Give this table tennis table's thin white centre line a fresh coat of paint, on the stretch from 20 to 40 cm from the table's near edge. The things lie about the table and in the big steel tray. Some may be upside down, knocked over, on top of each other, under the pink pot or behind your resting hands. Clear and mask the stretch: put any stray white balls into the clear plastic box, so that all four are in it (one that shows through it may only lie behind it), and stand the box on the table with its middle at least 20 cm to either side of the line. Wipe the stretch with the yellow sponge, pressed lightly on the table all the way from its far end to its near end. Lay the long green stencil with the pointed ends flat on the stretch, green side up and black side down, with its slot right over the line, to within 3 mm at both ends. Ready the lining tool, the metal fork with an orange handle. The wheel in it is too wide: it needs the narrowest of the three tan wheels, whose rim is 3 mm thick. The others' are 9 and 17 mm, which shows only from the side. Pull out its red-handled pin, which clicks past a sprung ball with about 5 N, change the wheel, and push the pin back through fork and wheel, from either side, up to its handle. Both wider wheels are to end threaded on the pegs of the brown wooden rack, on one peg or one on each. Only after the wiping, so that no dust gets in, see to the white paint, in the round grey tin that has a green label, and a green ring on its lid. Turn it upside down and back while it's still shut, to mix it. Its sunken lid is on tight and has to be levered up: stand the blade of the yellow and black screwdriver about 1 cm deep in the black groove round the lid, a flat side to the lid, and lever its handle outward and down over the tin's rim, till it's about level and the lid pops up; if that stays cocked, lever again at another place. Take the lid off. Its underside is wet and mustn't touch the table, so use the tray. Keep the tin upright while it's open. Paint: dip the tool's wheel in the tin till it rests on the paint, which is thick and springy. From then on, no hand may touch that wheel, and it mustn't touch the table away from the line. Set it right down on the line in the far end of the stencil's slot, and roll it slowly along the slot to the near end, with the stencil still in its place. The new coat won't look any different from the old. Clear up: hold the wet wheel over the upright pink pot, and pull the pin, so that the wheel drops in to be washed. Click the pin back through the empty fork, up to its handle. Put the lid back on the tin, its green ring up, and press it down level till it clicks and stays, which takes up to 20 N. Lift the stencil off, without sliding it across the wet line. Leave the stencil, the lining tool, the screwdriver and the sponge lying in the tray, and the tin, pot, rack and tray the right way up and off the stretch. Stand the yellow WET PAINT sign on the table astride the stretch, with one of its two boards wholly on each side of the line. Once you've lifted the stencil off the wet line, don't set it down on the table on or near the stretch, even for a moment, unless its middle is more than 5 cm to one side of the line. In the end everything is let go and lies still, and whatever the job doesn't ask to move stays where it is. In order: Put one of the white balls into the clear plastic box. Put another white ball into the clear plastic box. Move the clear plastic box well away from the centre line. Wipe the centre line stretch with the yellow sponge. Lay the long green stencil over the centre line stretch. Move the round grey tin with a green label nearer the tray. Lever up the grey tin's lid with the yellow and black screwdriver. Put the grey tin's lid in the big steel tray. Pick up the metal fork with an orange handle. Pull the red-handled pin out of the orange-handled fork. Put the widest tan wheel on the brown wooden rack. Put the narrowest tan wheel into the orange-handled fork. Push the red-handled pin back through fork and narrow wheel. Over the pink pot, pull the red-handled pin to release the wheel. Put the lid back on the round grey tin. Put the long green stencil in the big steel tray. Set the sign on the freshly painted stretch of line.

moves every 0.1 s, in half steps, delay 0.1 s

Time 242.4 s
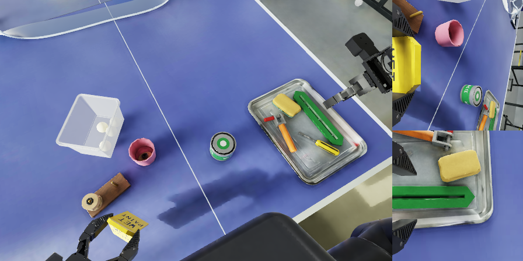C564 R620663355491598516589501545071e639580274 L457659264545555570584501446080e400573159

L569490605509542504490
L578494596506536501490
L582498591504532500490
L590504582501530498490
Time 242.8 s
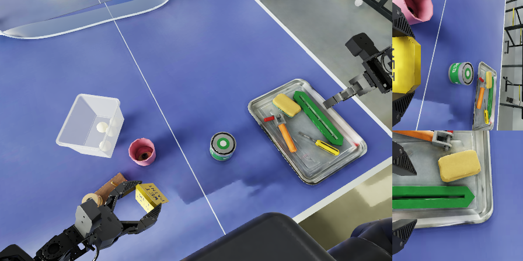C564 R620663355491598516589501545071e639580274 L474660282562555556566503425080e395600174

L592508578500526500490
L595510571498522499490
L598512566496522498490e551594617
L583512555496520498490e553572598
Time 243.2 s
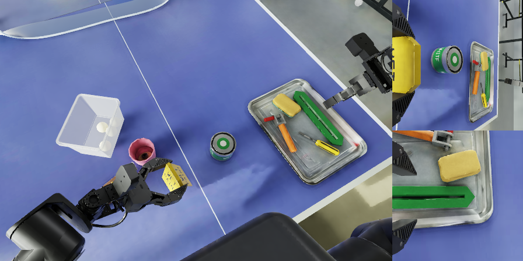C564 R620663355491598516589501545071e639580274 L493664296571556543551502414080e400622195

L568508548497514497490
L532506527500506500490
L509500509
hold
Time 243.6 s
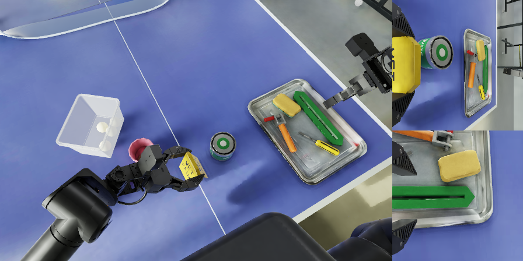C564 R620663355491598516589501545071e639580274 L501665301574555538546500411080e406630207

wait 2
L500512500
L502526501
L503530499
L503526497
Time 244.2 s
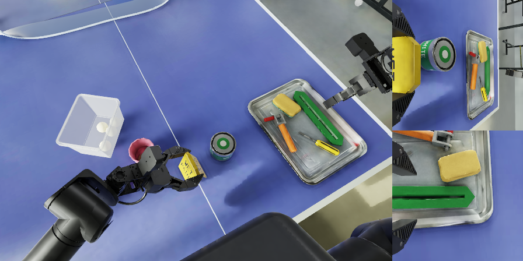C564 R620663355491598516589501545071e639580274 L501668302573556539546501411080e407630207

L503512497
L505504498
L505500498
L505500498
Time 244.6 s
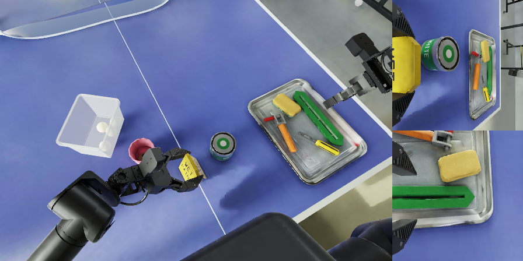C564 R620663355491598516589501545071e639580274 L501670302574556539546501411080e407631206

L503500499499502497520
L503500499499502497520
L503500499500500500517
L503500499500500500508
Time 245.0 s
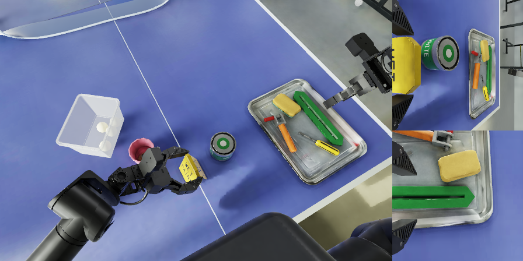C564 R620663355491598516589501545071e639580274 L501670302574555538546500411097e407631206

hold
hold
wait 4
L488476492
L472454483
